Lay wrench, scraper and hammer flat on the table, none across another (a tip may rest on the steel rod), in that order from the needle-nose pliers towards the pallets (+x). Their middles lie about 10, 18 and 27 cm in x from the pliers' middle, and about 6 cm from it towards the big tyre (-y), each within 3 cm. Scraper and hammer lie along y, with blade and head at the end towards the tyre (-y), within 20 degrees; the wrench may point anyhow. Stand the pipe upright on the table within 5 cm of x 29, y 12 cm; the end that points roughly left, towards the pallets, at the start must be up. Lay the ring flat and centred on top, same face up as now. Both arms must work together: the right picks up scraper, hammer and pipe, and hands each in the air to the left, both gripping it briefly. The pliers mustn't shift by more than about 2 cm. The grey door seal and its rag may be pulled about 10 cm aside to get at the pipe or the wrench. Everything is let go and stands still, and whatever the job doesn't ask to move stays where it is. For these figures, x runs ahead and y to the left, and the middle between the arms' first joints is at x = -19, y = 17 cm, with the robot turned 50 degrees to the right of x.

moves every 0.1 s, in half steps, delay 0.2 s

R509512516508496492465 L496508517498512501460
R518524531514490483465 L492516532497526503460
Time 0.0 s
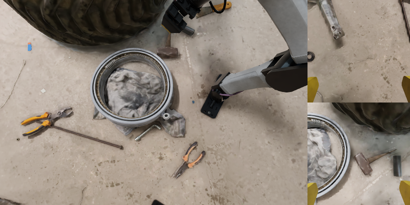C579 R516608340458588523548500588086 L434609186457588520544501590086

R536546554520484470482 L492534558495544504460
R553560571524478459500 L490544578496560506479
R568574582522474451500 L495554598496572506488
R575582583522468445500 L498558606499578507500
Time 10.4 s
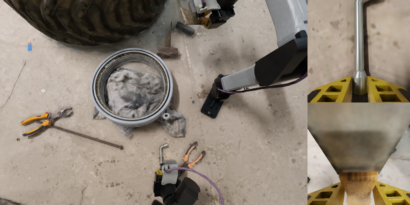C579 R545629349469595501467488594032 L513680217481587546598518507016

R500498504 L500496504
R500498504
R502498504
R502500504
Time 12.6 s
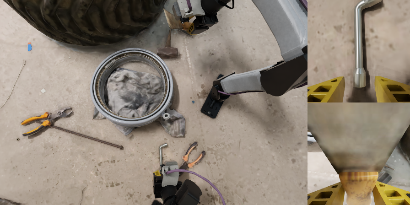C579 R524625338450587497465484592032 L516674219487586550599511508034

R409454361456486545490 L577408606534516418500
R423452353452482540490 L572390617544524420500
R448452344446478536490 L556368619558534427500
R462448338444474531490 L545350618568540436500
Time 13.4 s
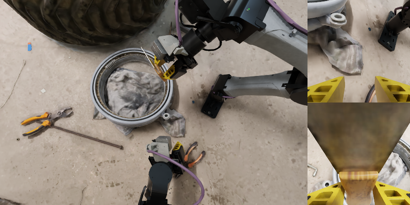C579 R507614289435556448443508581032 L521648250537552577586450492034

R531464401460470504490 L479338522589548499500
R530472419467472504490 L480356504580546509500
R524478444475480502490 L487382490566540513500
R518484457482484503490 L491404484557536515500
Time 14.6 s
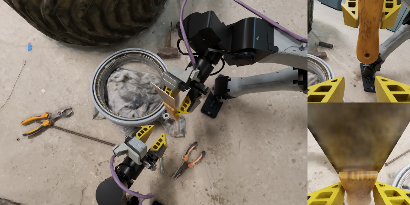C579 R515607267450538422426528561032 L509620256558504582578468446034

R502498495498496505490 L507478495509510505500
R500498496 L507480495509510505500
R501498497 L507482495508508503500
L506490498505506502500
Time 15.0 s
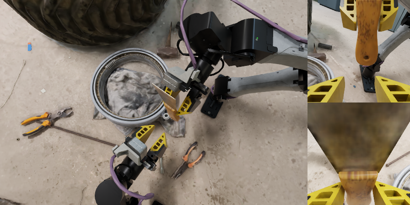C579 R515607266451536421425527560032 L509618255559502581577470444034

L504498498
hold
hold
hold
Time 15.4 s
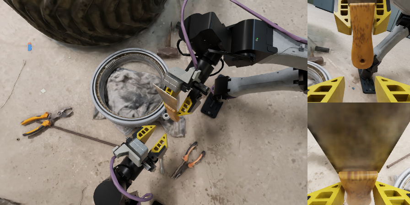C579 R515607266451535421424527559032 L510617255561501579576472441034

hold
L511496521500494500527
L524492540500492500527
L535492550500494500514
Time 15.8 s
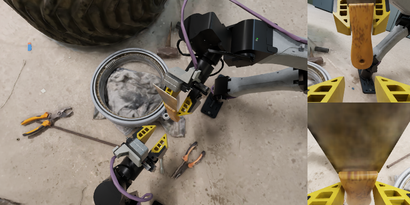C579 R515607266451535421424527559032 L510617255561501579576472441046

L539496551
L527502543498494501500
L520502535498492501500
L510500528500494500500
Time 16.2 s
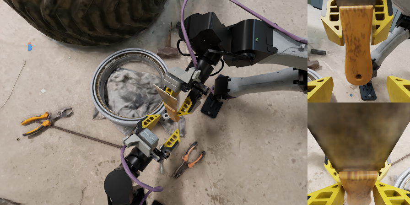C579 R515607266451535421424527559032 L517616262563501578575472440060

L510502524498494501500
L508504518
L508504514
L504504509
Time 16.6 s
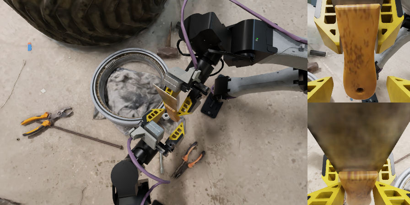C579 R515607266451535421424527559032 L519616265562502578576473441060

L503506507
L503506507
L502506506
L502506506
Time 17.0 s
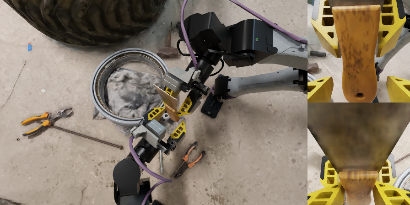C579 R515607266451536421424527559032 L519616266561502579576473441060

L502504506
L502504504
L499504503
L499504503
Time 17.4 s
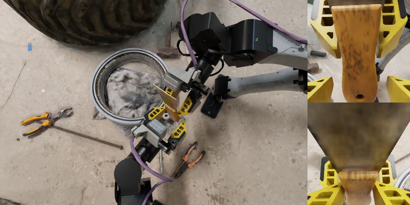C579 R515607266451536421424527559032 L519616266561502579577473442060

L500504500
hold
L500502500500502500460
L502502499500502500460
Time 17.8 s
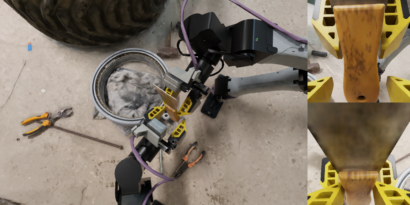C579 R515607266451536421424527559032 L519616267560502580577473443060

L502500499500502500460
L500500500500500500466
L500502500500500500466
L500500500500500500466
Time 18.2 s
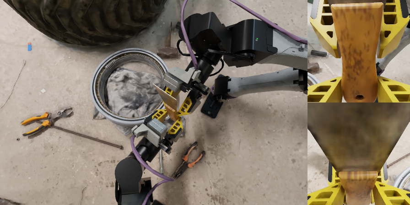C579 R515607266451536421424527559032 L519616267561502580577473442036

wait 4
R500498500500500500540 L499502498
R502498499500500500540
R508500503499498498537 L486512489490498498490
R515500509501496497505 L473522477483494496490
R505506533506502499500 L468542477466486493490
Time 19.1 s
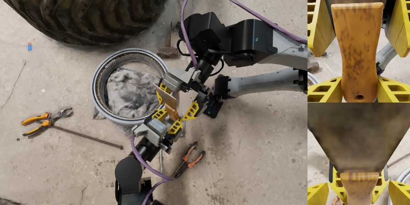C579 R515607266451536420424527559072 L519617267561503580577472443036

R493508553511508506500 L468554477455480491490
R476520576517516508500 L476572475441476491490
R468536588520520506500 L476586475432472490490
R467548595521524504500 L478588468427470492490
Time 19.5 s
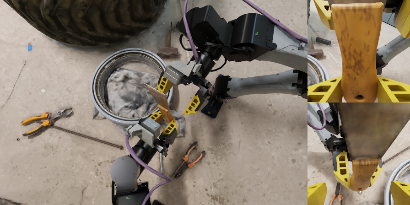C579 R515609274446538425428525565073 L515624265555516582580460455036

R469554599523524503500 L479580461427468497490
R477564602523526499500 L483574446429470502490
R484570603525526498500 L486572432428470505490
R492576606525526493500 L482572414426472510490
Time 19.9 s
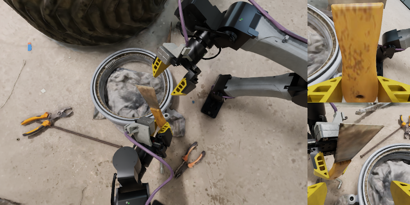C579 R509616290435543437439520577073 L512638261543545578584448484036

R497580608525526491500 L481568401425472513490
R506580609526524491500 L478562385425474517490
R511582606526524491500 L477558372424476520490
R521582604526522489500 L474552359423480525490
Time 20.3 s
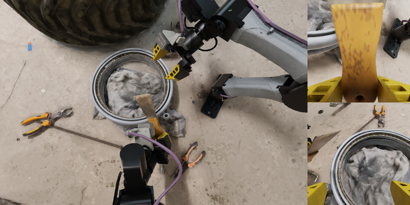C579 R508626306427550453454516587073 L510648249531573561587453512036

R529582601525522487500 L470546350423482529490
R539584599524522485500 L465544343425484533490
R547584593523522483500 L461542340426486536490
R555586587520522480500 L463564365441490534490
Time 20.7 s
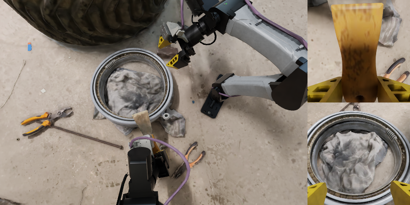C579 R512638322424557469469510594073 L507656231518593532591472531036

R562586582519520479500 L468586392453494531490
R570588576516520478500 L475610408463494520490
R576588570515518478500 L483616420469494514490
R576580554513516479500 L489586450484494509490
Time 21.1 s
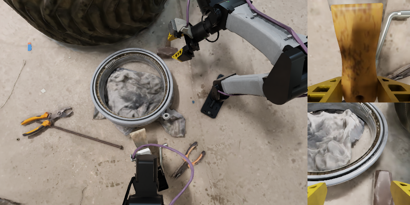C579 R521650336425565485484504599073 L504668214504600507593494536036

R570574541511514480500 L493556473494494507490
R558560527507508482500 L493530490500494504490
R550552520504506483500 L495524489500494504490
R538540512501504487500 L496522480495494504490
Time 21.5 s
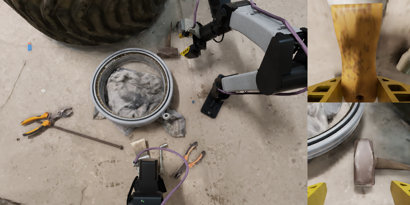C579 R531660344429570496495501600073 L503678209502600501593498536036

R532534504500502489500 L495520474493494503490
R523526497499500492500 L496516476493494503490
R517522495497500493500 L496514476493494503490
R512518493497500493500 L496512476492494501490
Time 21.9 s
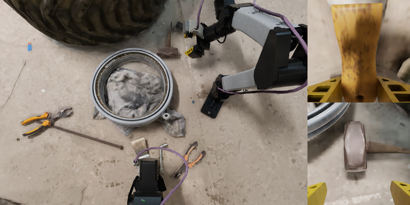C579 R536663347431573500499499600073 L503680210501600502593498536036

R510516493495500493500 L495512474490494502490
R510516493495500493500 L495512474490494502490
R508514494495498493500 L497510473490496502490
R508514492495498493500 L497508477493496503490
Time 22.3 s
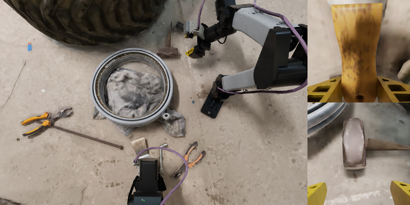C579 R536664347432573500499499600073 L503680209501600502593498536036

R506510493496498495500 L497504484494496502490
R503504492 L498502490
R502502495 L499500494
R500500496 L499498494
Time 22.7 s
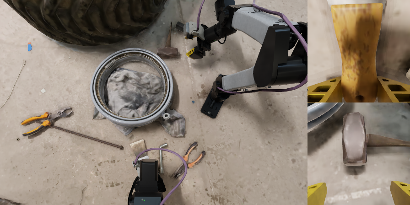C579 R537666347434575499498500600073 L502681207500600500592500538036

L500498496
hold
hold
hold
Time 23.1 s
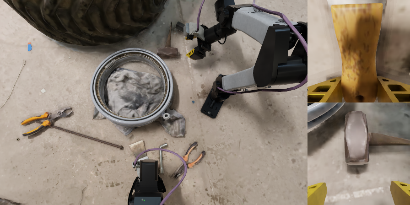C579 R537666346434575498498501600073 L502681207500600498592501539036

hold
hold
hold
hold
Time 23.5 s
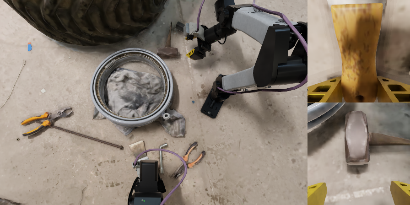C579 R537666346434575498498501600073 L502681207500600499592501539036

R492510497 L500500500500500500516
R484520494 L500500500500500500516
R470538496501498502500 L502478495497498497515
R454548500 L504456489494494496500
R452548510503500501500 L506432504499474487500
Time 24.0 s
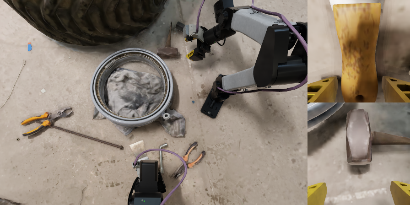C579 R536669344434575496497502600073 L502681206500600498592501539050

R457540516505502502500 L507414525506454480500
R467526525509504500500 L507418532508436473500
R473518523509504500500 L506424530507428466500
R476514521507504501500 L508438523505432465500
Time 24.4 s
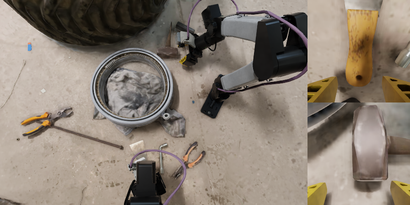C579 R530676343434575493494504600073 L501670209504600502584495553050

R479512518505504502500 L508444523505438467500
R483510516 L507454521505450472500
R484506513 L507460521505458476500
R488504512 L506468519505470481500
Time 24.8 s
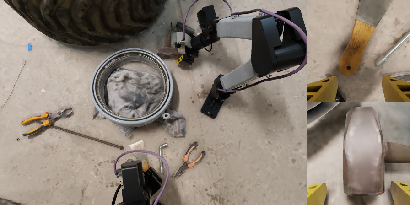C579 R527678344434575494494502600073 L500662212515598509562484577050

R491502508 L505472517506478484500
R492502508 L505478515506486489500
R494502507 L502480514505490491500
R495502504 L504482514506494493500
